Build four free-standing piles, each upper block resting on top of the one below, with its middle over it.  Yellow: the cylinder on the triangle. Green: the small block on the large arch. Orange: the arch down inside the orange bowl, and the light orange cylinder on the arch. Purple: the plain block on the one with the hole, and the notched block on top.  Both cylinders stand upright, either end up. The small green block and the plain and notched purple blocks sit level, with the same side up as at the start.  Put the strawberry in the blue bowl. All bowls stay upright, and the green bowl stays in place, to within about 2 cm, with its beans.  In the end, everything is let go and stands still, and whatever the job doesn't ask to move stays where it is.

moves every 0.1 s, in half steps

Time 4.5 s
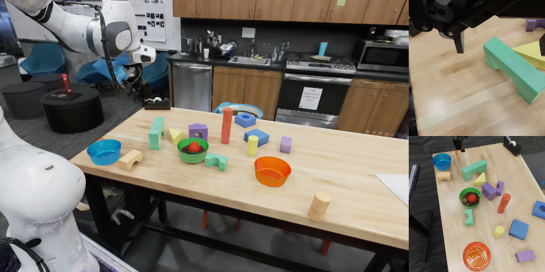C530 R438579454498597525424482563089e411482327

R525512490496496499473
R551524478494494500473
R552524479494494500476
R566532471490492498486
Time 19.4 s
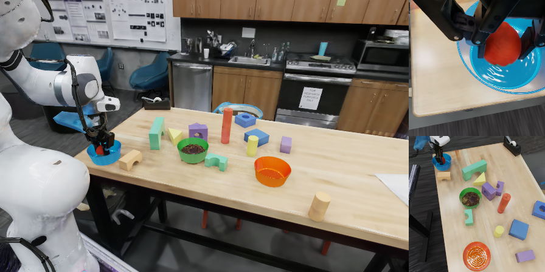C530 R406619425497600499412498547044e409482332

R518506496502498494490
R516504497
R510502497
R505500498
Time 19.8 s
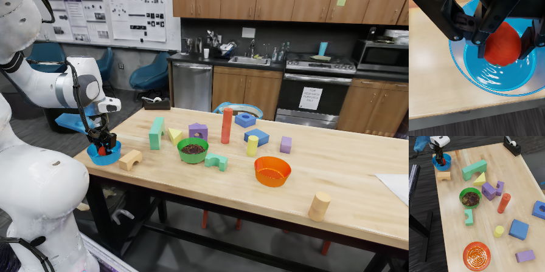C530 R408620425499600500411499546044e409482332

hold
hold
hold
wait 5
R500498500501500498514
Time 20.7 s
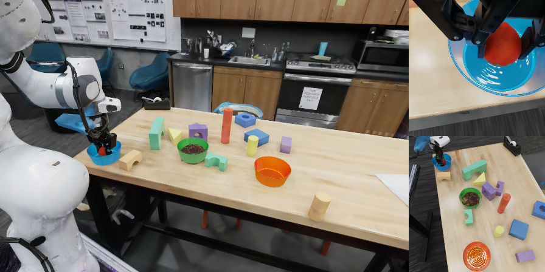C530 R408619425500600500411500546044e409482332

R500498500500500500514
R501500498500500500514
R501500498500500500509
hold
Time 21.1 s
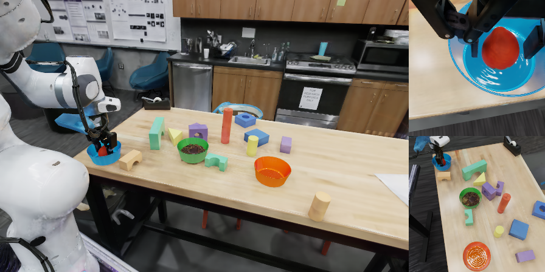C530 R408619425500600500411500546058e409482331

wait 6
R500480500
R500462500
R498444499
R497432497
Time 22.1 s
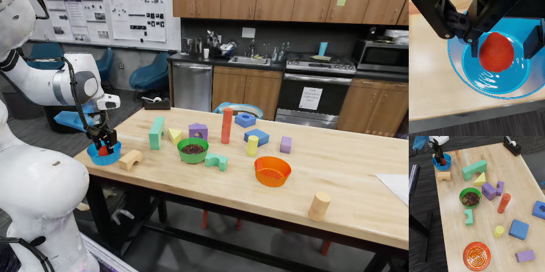C530 R409616425501600501412501547058e408483328

R496424499
R494422498
R517422489490498509500
R538422478482498515500
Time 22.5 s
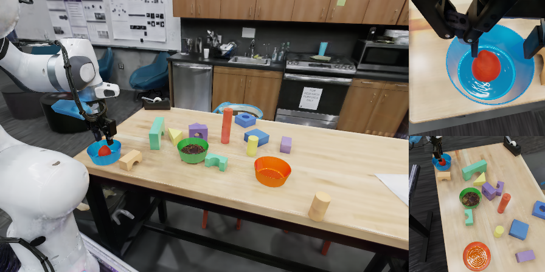C530 R412606424502600500412502548058e406483320

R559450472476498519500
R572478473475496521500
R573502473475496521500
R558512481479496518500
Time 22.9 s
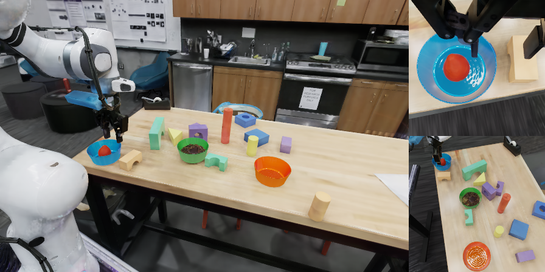C530 R423601418495599491412500548058e407483319

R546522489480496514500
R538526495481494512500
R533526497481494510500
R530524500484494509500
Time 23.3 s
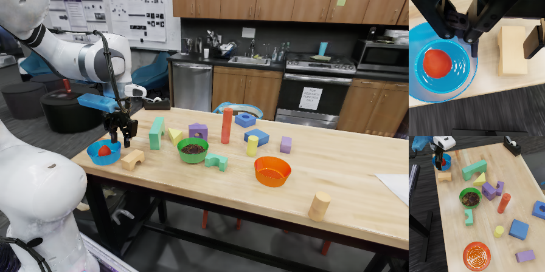C530 R429604415492598484412500548058e410483323

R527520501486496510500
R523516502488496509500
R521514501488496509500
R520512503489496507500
